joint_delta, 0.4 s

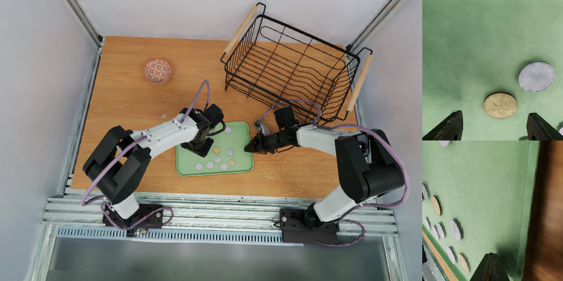R joints 18 106 45 -18 -47 16, 250 -95 13, -9 74 -67, 7 -67 -74, 0. L joints -41 107 67 -51 0 -17, 238 96 29, -3 2 -100, -41 -91 -1, 47. Camera 16 48 823, 31 0 -95, 3 -100 1

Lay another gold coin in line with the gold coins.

R501504498498528501500 L501513483539501509499
